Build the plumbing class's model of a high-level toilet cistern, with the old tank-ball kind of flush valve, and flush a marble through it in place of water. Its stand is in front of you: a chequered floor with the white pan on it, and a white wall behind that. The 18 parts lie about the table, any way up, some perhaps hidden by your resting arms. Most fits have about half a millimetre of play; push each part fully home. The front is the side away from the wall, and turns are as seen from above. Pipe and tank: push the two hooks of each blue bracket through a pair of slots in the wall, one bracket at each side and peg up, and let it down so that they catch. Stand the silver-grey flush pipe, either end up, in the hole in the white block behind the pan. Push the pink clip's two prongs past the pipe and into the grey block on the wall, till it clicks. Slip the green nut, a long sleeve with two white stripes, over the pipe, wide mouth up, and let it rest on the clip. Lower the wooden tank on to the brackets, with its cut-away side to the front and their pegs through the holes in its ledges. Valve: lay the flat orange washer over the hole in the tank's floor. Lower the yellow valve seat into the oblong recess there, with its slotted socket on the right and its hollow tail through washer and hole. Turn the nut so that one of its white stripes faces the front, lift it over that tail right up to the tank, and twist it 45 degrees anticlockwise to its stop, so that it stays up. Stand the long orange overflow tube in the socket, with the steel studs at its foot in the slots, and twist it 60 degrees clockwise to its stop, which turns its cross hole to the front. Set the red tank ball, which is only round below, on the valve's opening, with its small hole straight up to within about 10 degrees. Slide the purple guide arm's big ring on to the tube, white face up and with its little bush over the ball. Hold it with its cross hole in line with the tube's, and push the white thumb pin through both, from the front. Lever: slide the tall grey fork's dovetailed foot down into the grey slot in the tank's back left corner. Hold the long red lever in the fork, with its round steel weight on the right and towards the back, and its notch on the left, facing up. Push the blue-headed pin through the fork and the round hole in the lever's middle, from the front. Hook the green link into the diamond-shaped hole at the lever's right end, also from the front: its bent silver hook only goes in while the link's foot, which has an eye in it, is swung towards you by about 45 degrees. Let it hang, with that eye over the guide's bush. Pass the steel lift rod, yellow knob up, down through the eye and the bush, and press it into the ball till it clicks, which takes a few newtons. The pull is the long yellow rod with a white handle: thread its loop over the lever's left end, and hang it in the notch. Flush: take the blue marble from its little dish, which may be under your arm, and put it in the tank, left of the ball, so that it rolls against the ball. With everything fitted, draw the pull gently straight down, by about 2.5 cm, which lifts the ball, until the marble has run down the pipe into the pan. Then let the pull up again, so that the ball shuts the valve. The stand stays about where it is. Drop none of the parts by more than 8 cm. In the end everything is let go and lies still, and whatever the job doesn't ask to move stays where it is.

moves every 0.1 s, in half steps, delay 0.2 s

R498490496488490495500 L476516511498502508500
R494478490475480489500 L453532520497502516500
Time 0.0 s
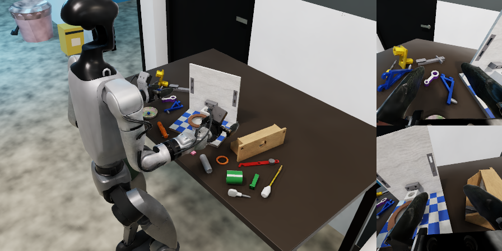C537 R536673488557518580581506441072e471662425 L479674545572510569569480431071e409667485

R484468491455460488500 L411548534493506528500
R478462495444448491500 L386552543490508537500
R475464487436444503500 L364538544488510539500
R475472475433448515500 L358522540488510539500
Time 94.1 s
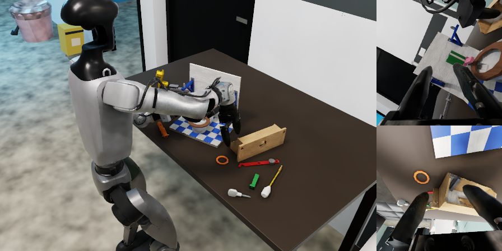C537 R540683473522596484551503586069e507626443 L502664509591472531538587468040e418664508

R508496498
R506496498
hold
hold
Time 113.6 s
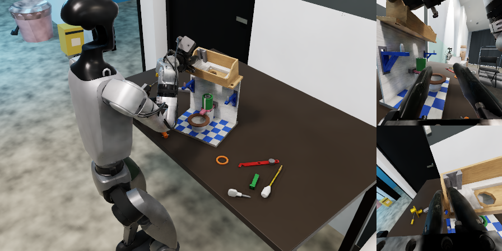C537 R508632529553520582581516444008e483650459 L490666504591468473469492405040e411662512

R496514500494498502494
R494522500490496504494
R494524500490496504494
R492526498488496507494
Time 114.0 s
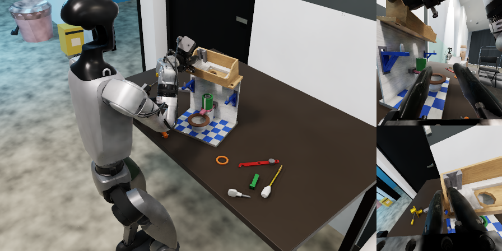C537 R508632529553520582581516444008e483650459 L490666504591468473469492405040e411662512

R492530498488496507494
R490534500486496507494
R490538500484496507494
R488544501482494509494
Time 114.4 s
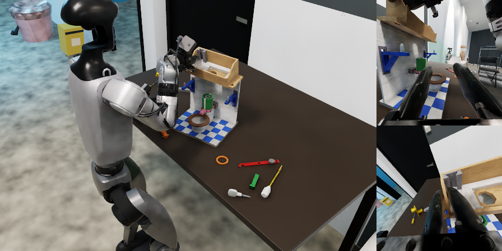C537 R508632529553522582581517444008e483650460 L490666504591468473469492405040e411662512

R486546501482494509494
R500500500500500500493
hold
hold
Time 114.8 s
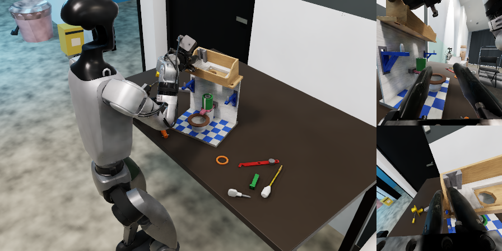C537 R508632529553523582580518443008e483649460 L490666504591468473469492405040e411662512

R498506500
R496514500494498502493
R494522500492496504493
R494524500492496504493
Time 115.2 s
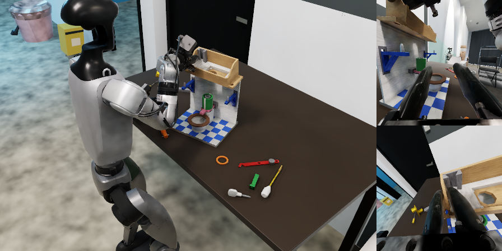C537 R508632529553523582580518443008e483649460 L490666504591468473469492405040e411662512

R492526498490496504493
R490532498488496507493
R490534498486496507493
R490532500488496507493e500504496 Le502500500
